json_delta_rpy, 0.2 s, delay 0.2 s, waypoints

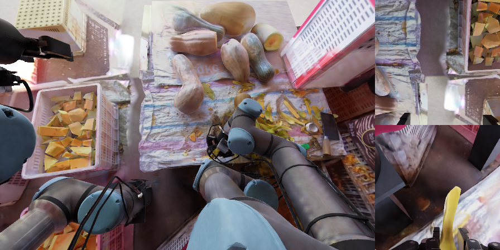R 180 -157 44, -35 28 -89, 63 78 0, 26. L 377 302 471, 49 0 -87, -1 100 0, 88. Camera 70 -1 800, 33 -5 -94, -6 -100 3

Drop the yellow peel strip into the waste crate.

{"right": {"position": {"x": 48.6, "y": -23.2, "z": 120.0}, "rotation": {"roll": -0.2, "pitch": 0.0, "yaw": -0.3}, "grip": 0.00}}
